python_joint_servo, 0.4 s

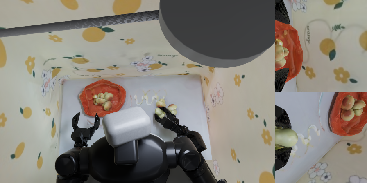R joints 56 -28 -5 -144 17 18 27, 266 -180 117, 65 44 -62, 72 -61 33, 42. L joints 73 7 8 -148 9 -4 -5, 269 236 232, 96 -12 -26, -13 -99 -1, 92. Camera 6 -47 1377, 30 -1 -95, -7 -100 -1
right.servo_j([0.980, -0.493, -0.087, -2.517, 0.293, 0.316, 0.467])
right.gripper.move(0.042)
left.servo_j([1.275, 0.114, 0.141, -2.586, 0.151, -0.064, -0.085])
left.gripper.move(0.092)

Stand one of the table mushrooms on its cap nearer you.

right.servo_j([1.005, -0.456, -0.050, -2.185, 0.109, -0.186, 0.402])
right.gripper.move(0.026)
